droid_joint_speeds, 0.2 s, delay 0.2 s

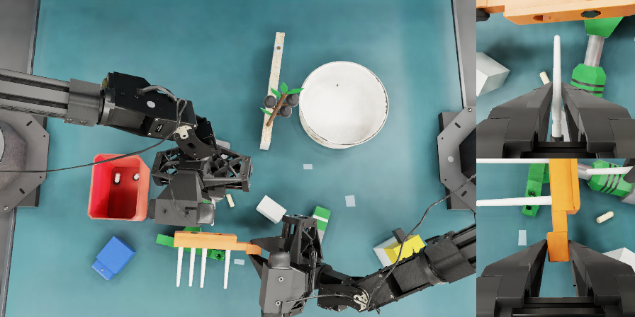R joints 37 20 25 -72 39 95, -167 -22 68, 27 70 -66, 96 -14 24, 18. L joints 1 13 18 -28 53 113, -75 51 80, -37 -14 -92, 9 98 -18, 5. Camera -158 7 791, 20 0 -98, 1 -100 0

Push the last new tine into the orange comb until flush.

[0.00, 0.00, 0.00, 0.00, 0.00, 0.00, 0.93, -0.01, 0.00, 0.00, 0.00, -0.01, -0.01, 1.00]
